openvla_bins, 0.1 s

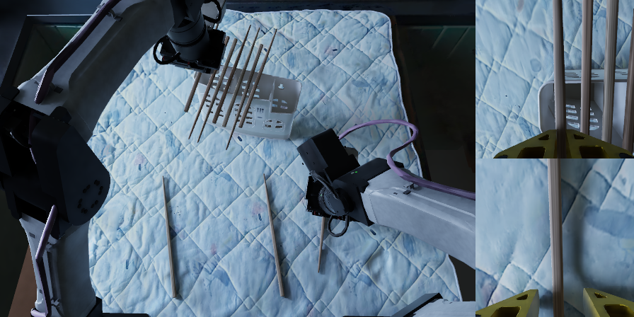R 175 82 719, 8 15 99, 98 17 -10, 28. L -66 -169 660, 7 13 99, 97 23 -10, 5. Camera 698, -2 -44 -90

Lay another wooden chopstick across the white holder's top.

128 128 128 128 128 128 77 128 128 129 127 128 127 8
